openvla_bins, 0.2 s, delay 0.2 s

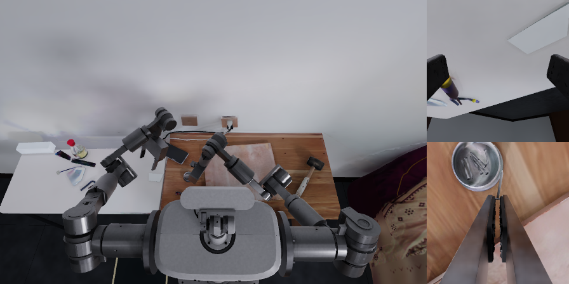R -81 167 1303, -19 40 89, 50 -74 44, 3. L -342 104 1311, -34 75 57, 70 61 -38, 93. Camera 1251, -2 -51 -86

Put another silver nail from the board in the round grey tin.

127 130 131 128 126 128 0 128 128 128 128 128 128 254
